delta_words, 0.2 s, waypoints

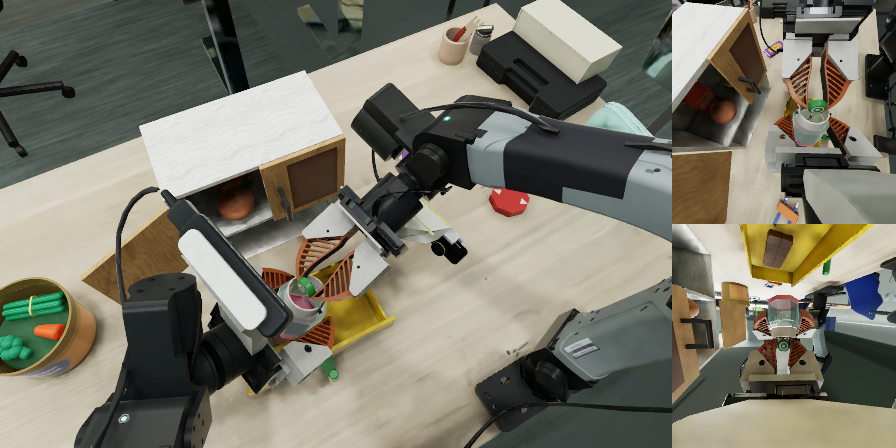R -27 468 165, -72 38 -58, 65 5 -76, 25. L -46 531 153, 56 61 56, 67 8 -74, 63. Camera 659, 0 89 46, 100 0 0

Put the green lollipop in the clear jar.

R right 0 close 10 L right 0 close 15
